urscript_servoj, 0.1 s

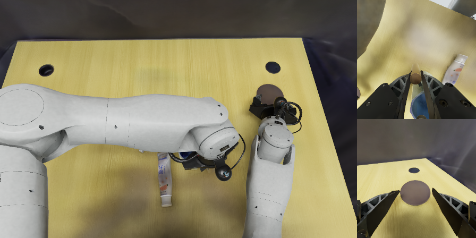R joints -85 -97 107 -87 -8 26 -2, 558 -331 49, 84 -29 -45, -33 -94 0, 82. L joints 4 -77 13 -100 -2 20 -68, 305 -90 114, -1 -12 -99, -40 91 -11, 23. Camera 107 7 818, 44 -1 -90, -2 -100 0
servoj([-1.4837, -1.6929, 1.8735, -1.5239, -0.1476, 0.4605, -0.0348]) # right
rq_move(0) # right
servoj([0.0747, -1.3374, 0.2345, -1.7479, -0.0383, 0.3520, -1.1875]) # left
rq_move(185) # left

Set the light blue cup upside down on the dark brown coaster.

servoj([0.0716, -1.2255, 0.2302, -1.7863, 0.0289, 0.2200, -1.0202]) # left
rq_move(255) # left
